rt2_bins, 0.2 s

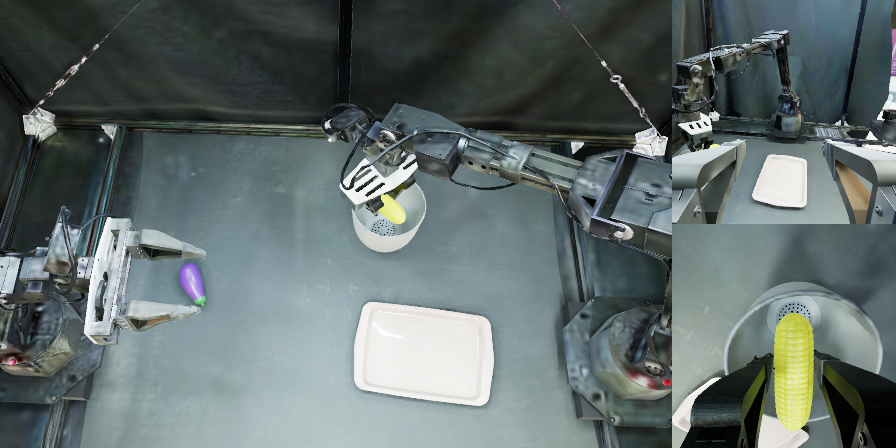R 226 -71 112, 1 3 -100, 65 -76 -1, 26. L 13 174 302, 3 -100 1, -100 -3 7, 65. Camera -228 -2 987, 43 1 -90, 4 -100 1

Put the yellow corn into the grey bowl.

0 128 129 109 128 128 128 182 128 128 128 128 128 128 0
